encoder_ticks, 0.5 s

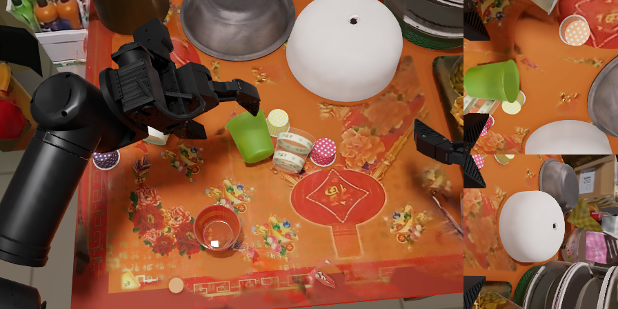R joints 4 -14 -22 -139 11 73 49, 482 -344 149, 78 22 -58, 27 -96 0, 108. L joints -46 18 -34 -76 135 50 79, 521 -6 94, 12 -45 -89, 14 -88 46, 94. Camera 152 23 782, 41 -4 -91, -9 -100 0
2098,1884,1802,471,2169,2881,2606,108,1521,2253,1660,1182,3589,2615,2947,94

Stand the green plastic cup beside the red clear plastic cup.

2098,1884,1802,471,2169,2881,2606,108,1476,2260,1599,1211,3629,2560,2944,94
